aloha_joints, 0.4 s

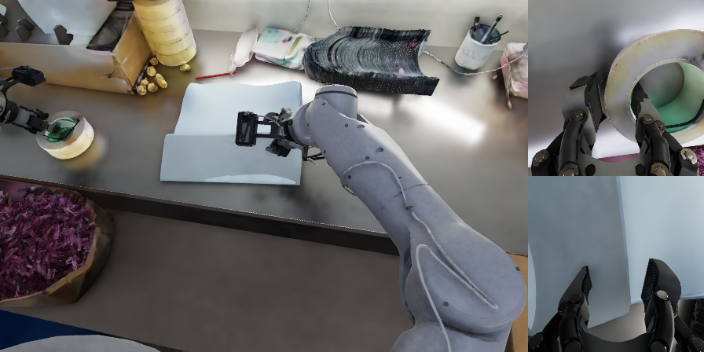R joints 6 -62 -10 -61 -47 -45 13, 604 -66 50, 31 56 -77, 91 7 41, 61. L joints 152 44 -112 -49 -38 -26 -40, 552 526 34, 34 -6 -94, -17 -98 0, 29. Camera 166 -185 697, 45 15 -88, 20 -98 -7
[2.651, 0.776, -1.961, -0.863, -0.664, -0.446, -0.702, 0.24, 0.112, -1.084, -0.173, -1.073, -0.820, -0.782, 0.227, 0.51]

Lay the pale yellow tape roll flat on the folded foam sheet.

[2.498, 0.764, -1.944, -0.991, -0.653, -0.369, -0.767, 0.00, 0.112, -1.084, -0.173, -1.073, -0.820, -0.782, 0.227, 0.51]
